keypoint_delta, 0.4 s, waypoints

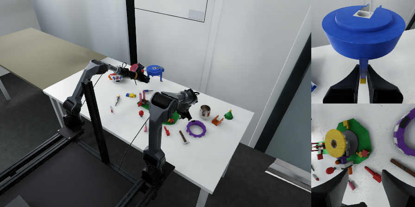R 132 813 905, -19 89 42, 62 44 -66, 59. L -56 874 1373, 69 52 51, 60 -1 -80, 12. Camera 948, 0 63 77, 100 -1 0

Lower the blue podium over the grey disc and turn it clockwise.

R500500500 L547446377516498460540497446
